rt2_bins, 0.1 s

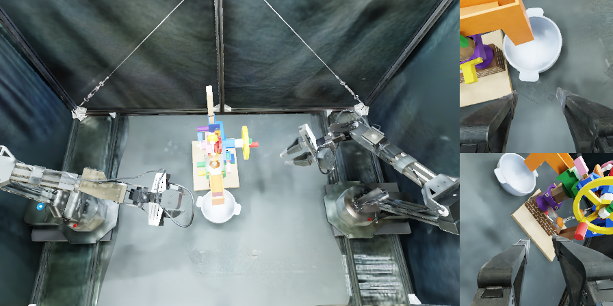R 119 -204 209, -18 83 -52, 54 53 65, 24. L 1 124 144, 8 -65 -76, -97 12 -20, 44. Camera -251 -6 1043, 43 -2 -90, -2 -100 2

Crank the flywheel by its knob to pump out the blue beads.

0 131 129 129 133 139 124 153 128 128 128 128 128 128 66
